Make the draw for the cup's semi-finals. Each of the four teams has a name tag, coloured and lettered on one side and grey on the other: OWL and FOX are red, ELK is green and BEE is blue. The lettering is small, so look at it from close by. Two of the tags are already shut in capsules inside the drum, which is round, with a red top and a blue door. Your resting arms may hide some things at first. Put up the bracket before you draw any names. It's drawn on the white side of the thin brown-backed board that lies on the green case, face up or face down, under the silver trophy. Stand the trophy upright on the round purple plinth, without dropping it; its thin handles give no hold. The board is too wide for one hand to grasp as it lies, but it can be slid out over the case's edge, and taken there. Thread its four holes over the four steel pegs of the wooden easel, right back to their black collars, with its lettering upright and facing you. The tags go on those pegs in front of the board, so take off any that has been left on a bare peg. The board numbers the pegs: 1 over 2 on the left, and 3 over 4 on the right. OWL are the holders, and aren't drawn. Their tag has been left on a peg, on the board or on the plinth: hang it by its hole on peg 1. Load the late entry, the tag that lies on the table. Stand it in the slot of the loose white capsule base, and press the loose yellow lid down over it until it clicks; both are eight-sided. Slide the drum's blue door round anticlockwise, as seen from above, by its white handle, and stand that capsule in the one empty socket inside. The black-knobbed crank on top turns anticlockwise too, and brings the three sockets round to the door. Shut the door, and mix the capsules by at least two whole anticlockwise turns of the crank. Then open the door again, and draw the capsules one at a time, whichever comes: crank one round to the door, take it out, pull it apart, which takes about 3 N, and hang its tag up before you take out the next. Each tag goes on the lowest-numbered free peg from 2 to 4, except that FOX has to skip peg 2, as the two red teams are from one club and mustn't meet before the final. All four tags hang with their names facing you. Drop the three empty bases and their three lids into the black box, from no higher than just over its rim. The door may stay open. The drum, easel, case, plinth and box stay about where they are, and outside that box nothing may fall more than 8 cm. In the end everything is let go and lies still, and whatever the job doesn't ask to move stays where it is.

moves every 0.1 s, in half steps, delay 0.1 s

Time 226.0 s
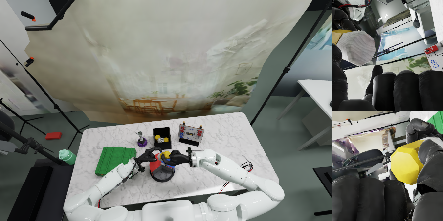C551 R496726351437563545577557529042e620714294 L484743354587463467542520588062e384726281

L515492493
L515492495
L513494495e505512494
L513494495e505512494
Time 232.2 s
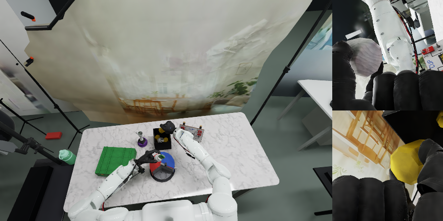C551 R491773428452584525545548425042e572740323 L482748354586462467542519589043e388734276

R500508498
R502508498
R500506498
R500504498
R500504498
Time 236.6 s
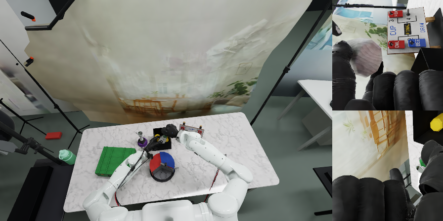C551 R499738400480589541577540451047e597728318 L489758391590460517514563576043e400742288

R496498479502494496500
R498498484
R497504488502496498500
R495512489502496496500
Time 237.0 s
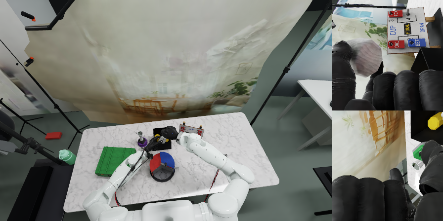C551 R499737396480589542580539455047e598728317 L489758391590460517514563576043e400742288

R493516489502494496500
R493516489500494498500
R497512494
R498506498
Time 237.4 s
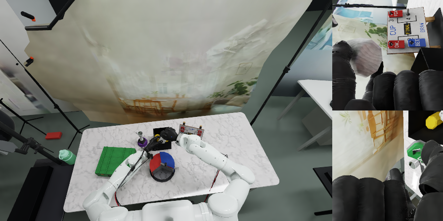C551 R498739395481589542582538457047e598728317 L489758391590460517514563576043e400742288

hold
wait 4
R492516503
R485528505502500498500
R483532504
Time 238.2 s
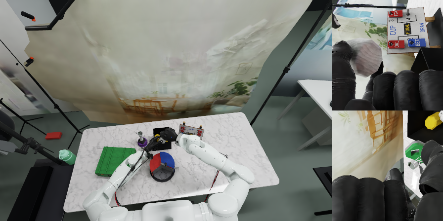C551 R497740395481588543582538458047e598728317 L489758391590460517514563576043e400742288

R488524503
R493520505
R495516506
R495516506
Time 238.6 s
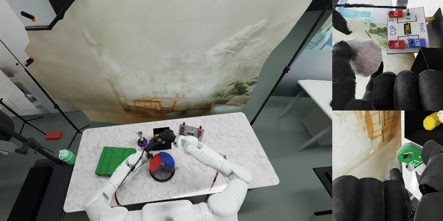C551 R495745396481588543582538458047e596730317 L489758391590460517514563576043e400742288

R495514508
R497514508
R497514506
R498508504500500500464
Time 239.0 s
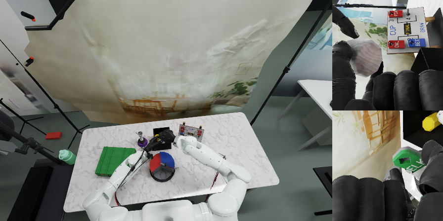C551 R494748398481588543582538458047e595731317 L489758391590460517514563576043e400742288

R500504502500500500464
R500500500500500500488
R500500500500500500488
R500500500500500500488
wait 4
R511486509 L483518486
R522474518 L469536473
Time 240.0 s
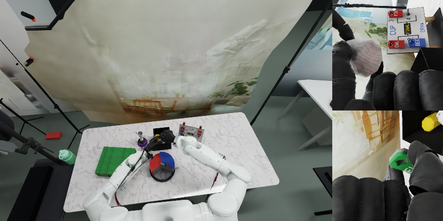C551 R494748397481589542583538458026e595731317 L488759391590460516514563577043e400742288

R548494521505500494490 L474536483501500512490
R561522514509500489490 L490520501504502523490
R566542505508500485490 L499500510506504523490
R562546498506498484490 L499498510508506523490
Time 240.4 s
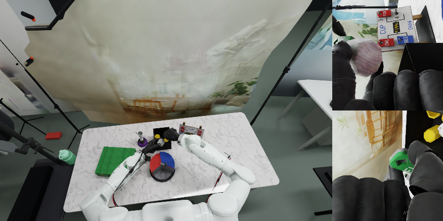C551 R503749401485588546585535460026e600728315 L485764389594468515509563577043e397740286

R562544498508498485490 L499502508507506525490
R562544498508500485490 L499502510505504525490
R561544498508500485490 L499500510505504525490
R561544498508498485490 L499500510505504525490
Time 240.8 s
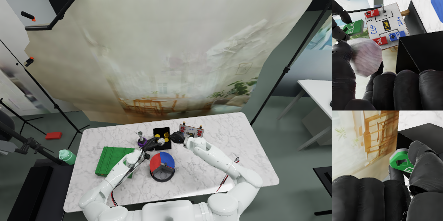C551 R517758401496585552589527463026e607725309 L485765391599487511499560580043e396737289

R561544498506498484490 L499500510507504525490
R564546501506500484490 L501502512507506525490
R564544501508500485490 L500502516505506525490
R564546499508498485490 L498502518505504525490
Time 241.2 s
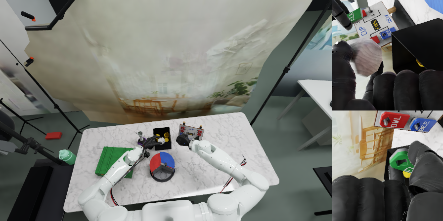C551 R527765401503583556592520466026e611722305 L484766393600502508493556583043e395734292

R564546499506498484490 L500504520506504523490
R566548499506500484490 L500506522505504525490
R564546501508500485490 L500508524505504525490
R564546499508498485490 L499508530503504524490
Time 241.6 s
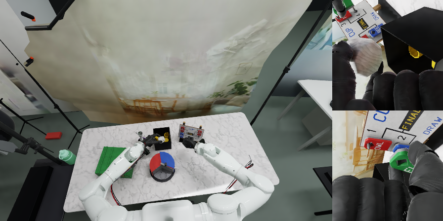C551 R539774401511579561594512468026e615719301 L484767397598519505485551585043e396731297

R564546499506498484490 L496510534503504524490
R564546499506500484490 L496508536505504525490
R559542510505500486490 L496514542507504529490
R550538519505500490490 L495518544507504531490e530488539
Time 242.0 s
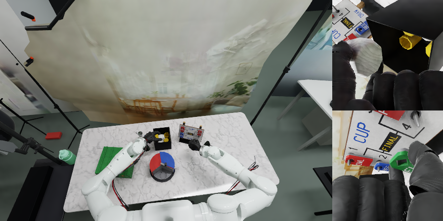C551 R553783402519573565595503470026e616718298 L483771405592539503478544587043e400728304

R534524518503500494490 L497510532504502523490
R512512505 L499512526504502519490
L497516528504504521490
L497516526504504521490
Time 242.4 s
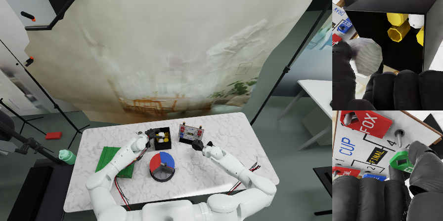C551 R557787404521572566595501470026e616719298 L482773411586551503474537589043e404726309

L498508518503502512490
L499512508
L500516504500500504490
L498518502
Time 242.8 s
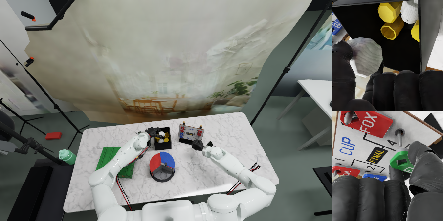C551 R557787404520572566595501470026e616719298 L482776414582558503473534590043e407725312

L500516502
L498516504502500504490
L500518502
L502514500
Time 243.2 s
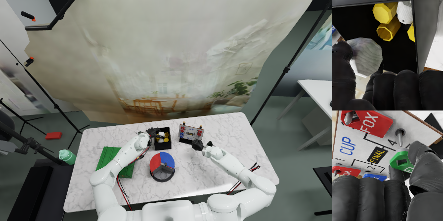C551 R557786404520572566595501470026e616719298 L482778415580559503472533590043e408725313

L500510498
L500506498
hold
hold
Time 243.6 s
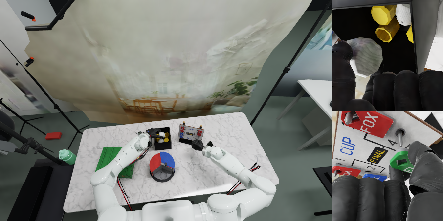C551 R557786404520572566595501470026e616719299 L482779415580560504472533590043e408726313

hold
R505506513502500500490 L500502498500500500525
R508512523506500499490 L500502500500500500525
R506512517 L500500500500500500516
R505510515
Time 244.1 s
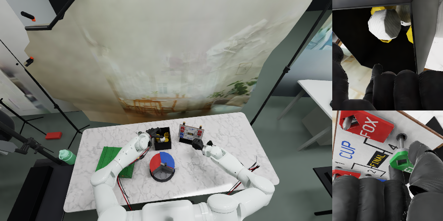C551 R558788407521570568595501470026e615720300 L482779415580560504472533590061e408726313

R506506519
R508504519
R505504513
R503504510
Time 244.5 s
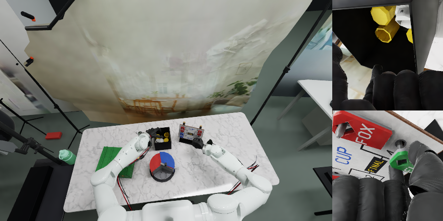C551 R559789410521570568595501470026e613722301 L482779415580560504472533590061e408726313

R503506512
R505506515
R505506513
R503504506
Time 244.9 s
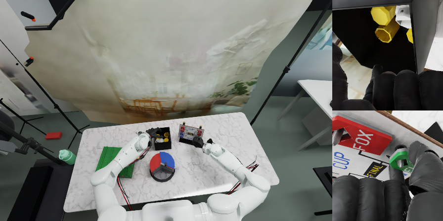C551 R559790412521570568595501470026e612723302 L482779414580560504472533590061e408726313

hold
hold
hold
R500500500500500500522 L500484500
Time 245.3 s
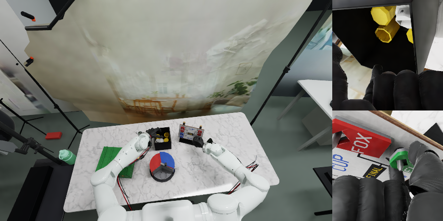C551 R559790413521570568595501470026e612723303 L482779414580560504472533590061e408725313

R500500500500500500522 L500466500
R500500500500500500514 L498452502
L498448504
L491440493501500512500
